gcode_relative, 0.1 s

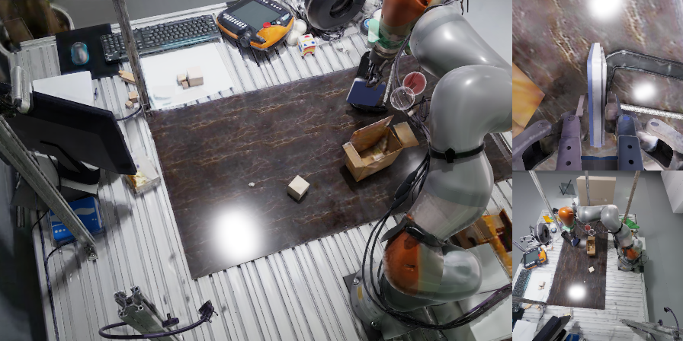R 640 -202 181, 0 0 -100, 89 -45 0, 19. Camera -88 536 1349, 40 -20 -89, -32 -94 7

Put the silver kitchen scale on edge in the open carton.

G91 G1 X-0.7 Y0.0 Z5.7 A-0.1 B0.3 C3.6 S0.0
